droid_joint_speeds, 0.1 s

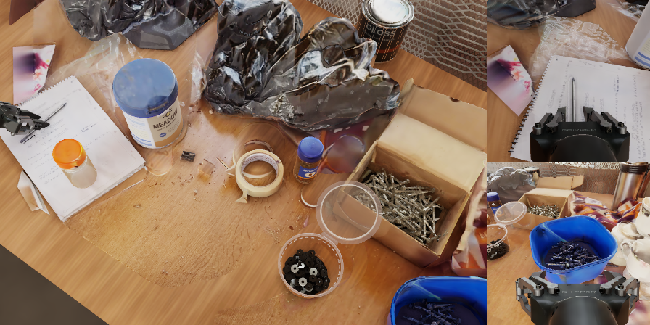R joints -121 74 72 135 20 -33 -37, 292 -353 138, 77 19 -60, 24 -97 0, 102. L joints 145 -16 -75 -84 -70 19 20, 371 637 32, 58 -4 -82, -7 -100 0, 31. Camera 122 -78 953, 39 26 -88, 55 -84 0

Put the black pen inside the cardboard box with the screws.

[0.00, 0.00, 0.00, 0.00, 0.00, 0.00, 0.00, 0.00, 0.00, 0.02, -0.01, 0.00, 0.02, 0.03, -0.03, 1.00]
